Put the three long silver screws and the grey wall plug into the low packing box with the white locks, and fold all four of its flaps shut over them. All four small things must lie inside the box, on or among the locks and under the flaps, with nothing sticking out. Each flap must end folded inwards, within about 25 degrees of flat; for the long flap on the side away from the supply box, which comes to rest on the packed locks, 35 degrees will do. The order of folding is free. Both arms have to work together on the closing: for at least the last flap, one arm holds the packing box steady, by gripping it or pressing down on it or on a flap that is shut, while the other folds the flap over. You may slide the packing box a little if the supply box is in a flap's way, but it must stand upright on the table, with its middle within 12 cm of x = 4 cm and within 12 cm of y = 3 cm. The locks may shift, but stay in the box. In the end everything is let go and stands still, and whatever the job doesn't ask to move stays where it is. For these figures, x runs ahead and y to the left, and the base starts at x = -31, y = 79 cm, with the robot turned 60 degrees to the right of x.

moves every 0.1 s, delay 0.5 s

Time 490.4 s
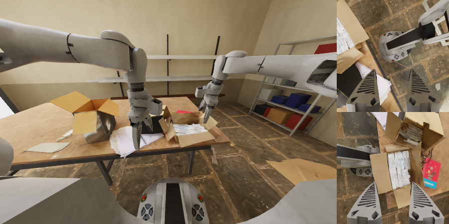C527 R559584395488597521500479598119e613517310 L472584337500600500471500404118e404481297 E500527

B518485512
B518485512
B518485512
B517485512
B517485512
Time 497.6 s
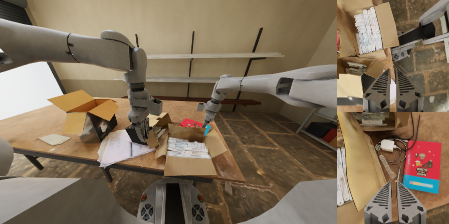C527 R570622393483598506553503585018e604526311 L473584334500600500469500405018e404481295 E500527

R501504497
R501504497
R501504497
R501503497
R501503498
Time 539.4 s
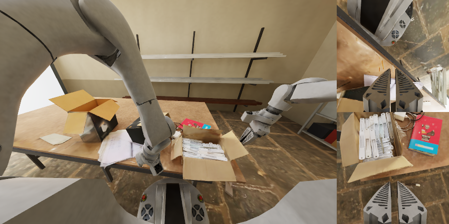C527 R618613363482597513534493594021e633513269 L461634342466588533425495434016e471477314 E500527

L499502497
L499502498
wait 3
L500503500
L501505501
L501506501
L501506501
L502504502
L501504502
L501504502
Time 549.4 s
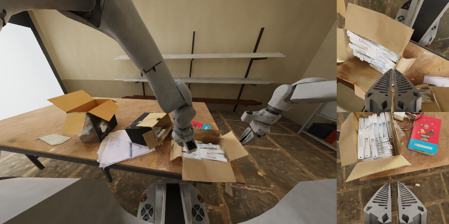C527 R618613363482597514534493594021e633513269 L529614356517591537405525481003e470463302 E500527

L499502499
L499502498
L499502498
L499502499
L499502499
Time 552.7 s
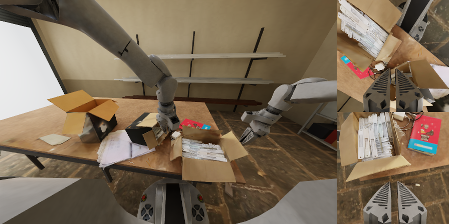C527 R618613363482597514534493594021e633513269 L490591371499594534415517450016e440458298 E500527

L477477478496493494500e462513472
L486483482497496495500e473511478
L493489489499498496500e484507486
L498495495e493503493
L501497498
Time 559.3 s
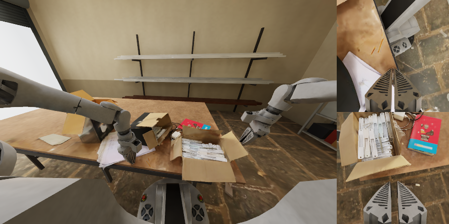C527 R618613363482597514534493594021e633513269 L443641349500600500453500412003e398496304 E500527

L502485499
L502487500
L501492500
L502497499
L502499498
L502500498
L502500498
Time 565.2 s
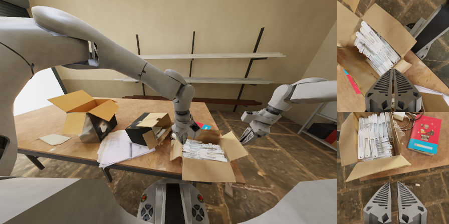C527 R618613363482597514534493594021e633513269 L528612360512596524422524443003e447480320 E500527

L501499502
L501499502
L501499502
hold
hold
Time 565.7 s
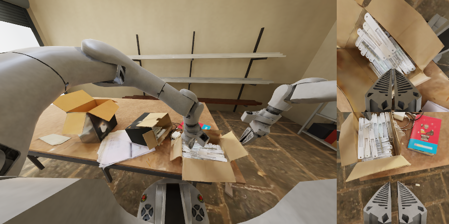C527 R618613363482597514534493594021e633513269 L536622362514595527424528441003e458490324 E500527

L500500501500500500515
L500500501500500500515
L500501500500500500509
hold
hold
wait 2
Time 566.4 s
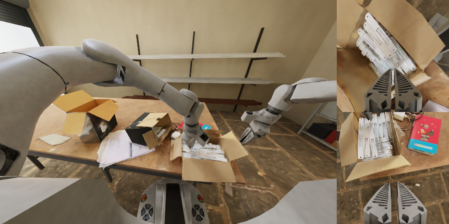C527 R618613363482597514534493594021e633513269 L537621363514595528424528442016e458490324 E500527

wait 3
R494499501500499500492 L498496499499496497495
R488498501500499499492 L496492498499491493495
R485498500500500499489 L493492496498489492495
R485496500500500500491 L492493495497490492495
R486494502501500500495 L493493495497490491495
R487493503 L492493496497489491495
R486492502 L491495495497489492500
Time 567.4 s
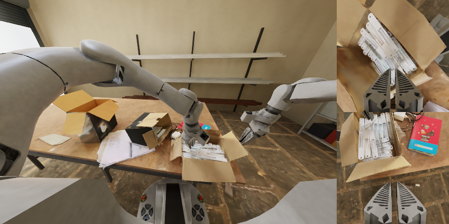C527 R616613363482597513533493594013e633513269 L537619363517594529429532437012e454490325 E500527

R487491502 L490497494497490492500
R488490502 L490498492497490492500
R488490502 L489499491497490492500
R487490502e499500503 L487501490497490492500
R487490502 L487502489497490492500
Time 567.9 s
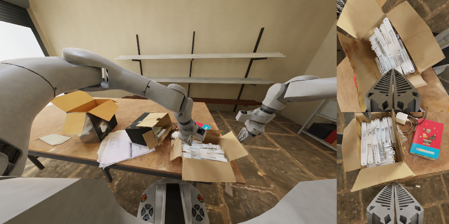C527 R609611363482598513533493594000e633511270 L535614361527592530447540425000e440494326 E500527

R488495498 L486503489497489492500e474515494
R487495498 L486504488497489492500e475513492
R487495500 L488500491498490492500
R486496500 L487502489497490492500
R486497499 L486504487497490492500
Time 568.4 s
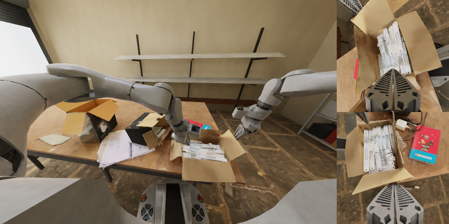C527 R603606364482597514533492594000e633509271 L531612358536588532468544416000e426503325 E500527

R487498498 L487505488497490492500e476507487
R486499499 L487505488497490492500e478503486
R485499499 L491496492498490490500
R486501498 L490498490497491491500
R487502498 L490500489497490491500
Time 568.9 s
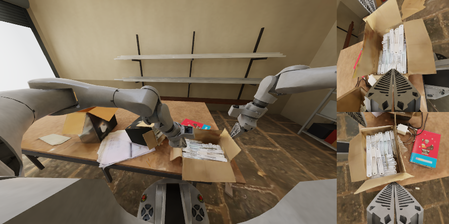C527 R596604364482597514533492594000e632507273 L526611354543582537491545411000e414511320 E500527

R486503499 L490500489497490490500
R486504499 L490501488497490491500
R487506497 L490502489497490491500
R487508497 L491504488497490491500
R488508498 L491503490498490491500
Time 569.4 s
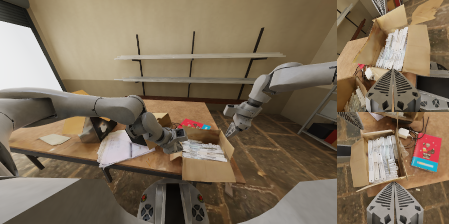C527 R589603363482597514533492594000e631506276 L520611350547577542513542410000e402516313 E500527

R489510497 L493504490498490491500
R490511497 L493505490497489490500
R490512497 L493505491497490490500
R491512497 L493506491497490491500
R491513496e497497506 L494508491497489491500e492511485
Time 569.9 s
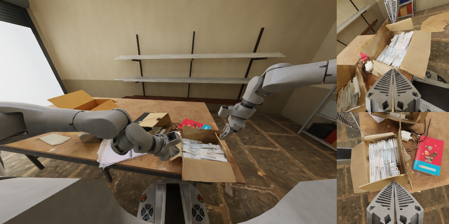C527 R582605363482597514533492594000e630505279 L515612346551571549534535413000e392522303 E500527

R492513496e497496506 L496508491497490491500
R493514496 L496506493498489490500
R493515496 L495510491497488489500
R494512496 L497511490497491491500
R495511497 L497511492497490491500
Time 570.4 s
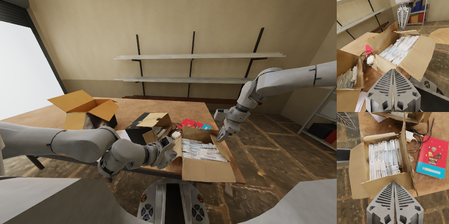C527 R578610363482597514534492594000e629505282 L511615342552565556554525420000e386529293 E500527

R497513497 L495513494497488490500
R497511497 L497512493497491491500
R498506498 L498514494497493493500
R498503498 L498515496498492494500
R498501499 L499515496498492494500
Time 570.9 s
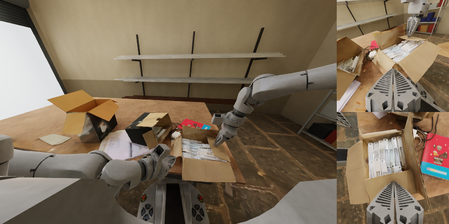C527 R576616361483598514534492594000e628505284 L509618340551557564571513431000e385537287 E500527

R498496500500499499500 L503516496498496496500
R498491500500498498500 L504516499
R498487501500498498500 L504515501
R498485502500498498500 L504515501
R498488502500498498500 L503512500
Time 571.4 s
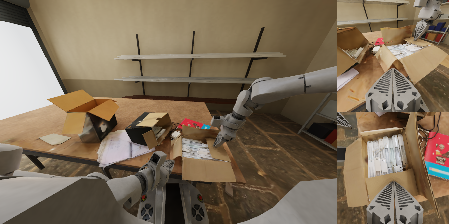C527 R575619361483597514534492594000e628506284 L508623338548553569581502442000e386546285 E500527

R498487502501498497500 L504509502
R498485501501498497500 L505508504
R497483502500498497500 L505509506
R497484502500498497500 L504509505
R499485502500498497500 L504507505
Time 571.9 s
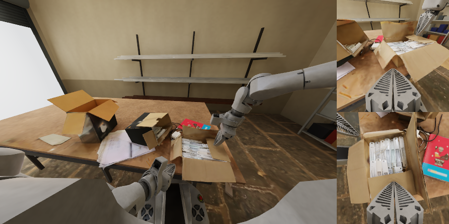C527 R575614361485598513530492595000e627503286 L510631338548553569582500443000e389552287 E500527

R499484502500498497500 L505505506
R498483503501497497500 L505504507
R499483503501497497500 L504503507e502506499
R499483503501498496500 L503502508e501505497
R499483503501498496500 L503509500
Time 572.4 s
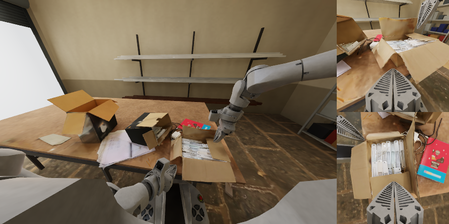C527 R574607362490599513526490596000e625498288 L512634340549553569582501442000e391555289 E500527

R498485501500498497500 L503507503
R498484502500498497500 L503505505
R499484505501497496500 L503503506
R499484507501497496500 L503502508
R499484508501498496500 L503502508
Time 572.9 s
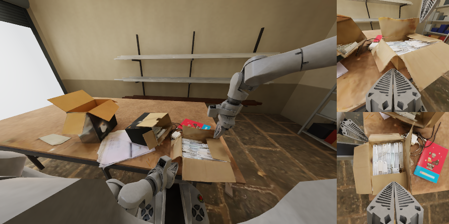C527 R573600363495599514522488597000e622492290 L514635344549553570582500443000e393557290 E500527

R500485508501498496500 L503502508e500504497
R500489510 L500495505e496500494
R499491514 L496496495
R498494514 L495489498
R498495513 L495487501
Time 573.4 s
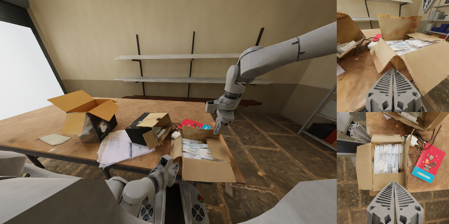C527 R572593364500599514516487598000e618487292 L516637346549553570582500443000e394557291 E500527

R498497509 L497489502
R497498510 L497489502
R497499513 L497486503
R498499514 L497484503
R498500514 L496483504
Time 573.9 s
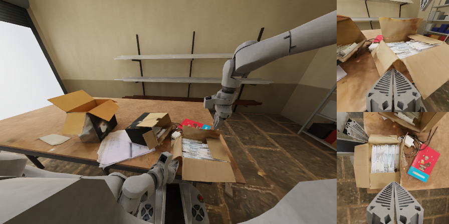C527 R572588370502599514515486598000e615484295 L515632348548553569582500443000e392556290 E500527

R498500510 L497487504e495494494
R498500510 L498487504e496496495
R497499512 L499490498
R497499514 L499488499
R498500514 L499485501
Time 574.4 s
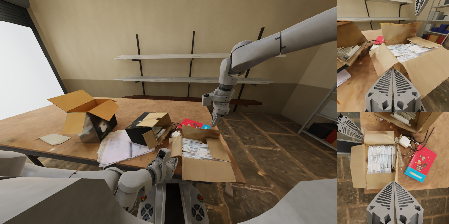C527 R571587376502599514515486598000e612484298 L513626347549554569582499442000e390552289 E500527

R498500510 L499488502
R498501510 L501488503
R497501513 L504486503
R497502514 L506483503
R497502513 L507483502
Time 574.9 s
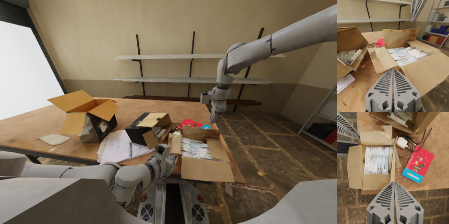C527 R571587382502599514515486598000e609485302 L513620348549554569582500443000e389549288 E500527

R498502509 L505488502
R498505507 L508490502
R498508507 L511490502
R497510508 L514489501e508508508
R497510509 L514489501e508509507
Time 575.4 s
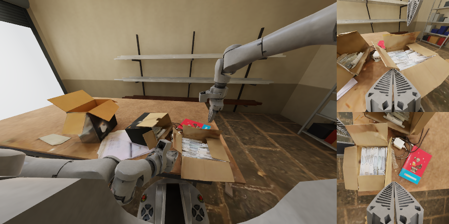C527 R570587387502599514515486598000e606486305 L514614349548554569582500443000e389547290 E500527

R498507506 L510498496
R498508503 L511500497
R498509503 L513502498
R498512502 L515507495
R498512502 L516512491496500501500
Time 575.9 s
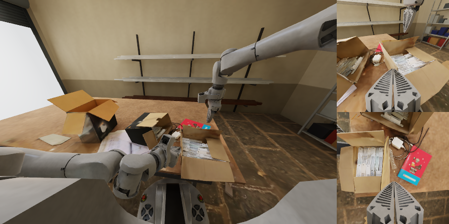C527 R570591391502599514515486598000e605488308 L519608351548552570582501443000e392550293 E500527

R497508501 L513516486495500500500
R497508501 L514518487495500500500
R497511501 L514512496e518525490
R497513501 L515512497e515516497
R497513500 L514510500e512511499
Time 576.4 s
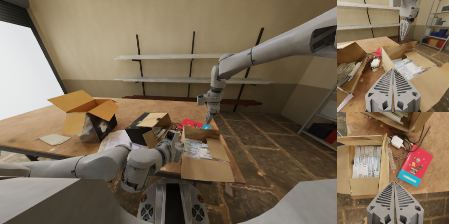C527 R570595392503599514515486598000e604491310 L524604354548550572582502443000e397564288 E500527

R497508500 L508506502
R497504500 L508508501
R497501501 L509512501
R498500501 L509513502e512515485
R498500501 L508510502e512517481
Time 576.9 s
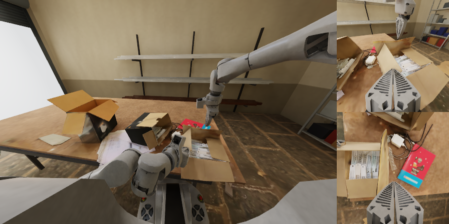C527 R570600392503599514515485598000e604493311 L530611351548553570582500443000e407580279 E500527

R498500500 L509516495
R498500500 L508514498
R498500500 L507512500
R498500500 L506510501e508510485
R498500500 L504506501e508511482
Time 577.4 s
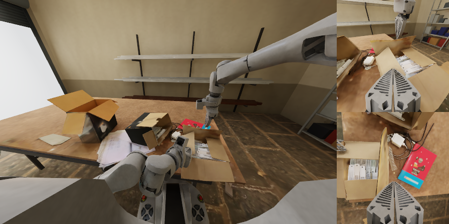C527 R569601392503599514515486598000e604494311 L533615353548553570582500443000e411585277 E500527

R498500500 L503503495
L500496496
L500493496e506506488
L501493496e508508486
L503495494
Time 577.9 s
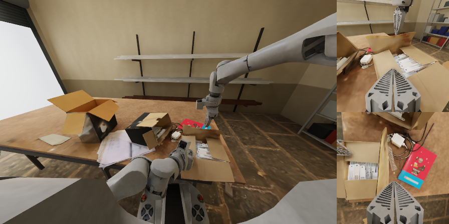C527 R569601392502599514515486598000e604494311 L536620353548553570582500443000e415589272 E500527

L502494496
L501495498
L501496497e505505491
L501496497e506505490
L503496496
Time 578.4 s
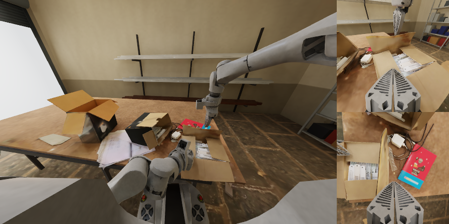C527 R569601392502599514515486598000e604494311 L535617352548553570582500443000e418592268 E500527

L502495498
L501495498
L501495497
L501495497
L502496497e505503493
